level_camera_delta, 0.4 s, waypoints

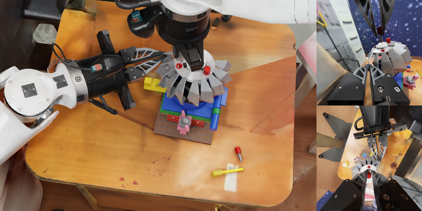R 41 650 372, -2 100 3, -26 -4 96, 11. L 0 731 407, 88 24 42, 34 31 -89, 1. Camera 924, 0 92 39, 100 0 0

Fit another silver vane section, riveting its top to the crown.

R500500500500500500489 L504499500498500509499
